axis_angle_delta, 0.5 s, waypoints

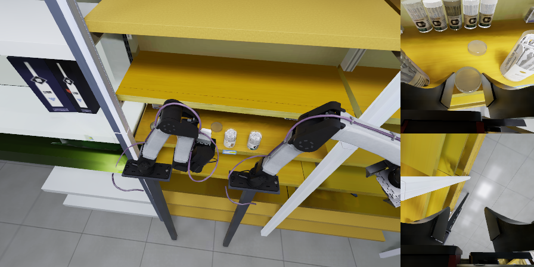R -51 -608 176, 34 -40 -85, -90 -42 -16, 78. L 181 -9 23, 98 -14 -10, -14 -99 0, 58. Camera -421 -54 841, 61 8 -79, 12 -99 0

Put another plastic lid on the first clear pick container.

right position: 0.0 0.0 0.0; rotation: -0.61 -0.67 0.42 0.1; gripper: 7.8
left position: -1.8 -4.4 9.7; rotation: -0.57 -0.36 -0.74 9.4; gripper: 4.7
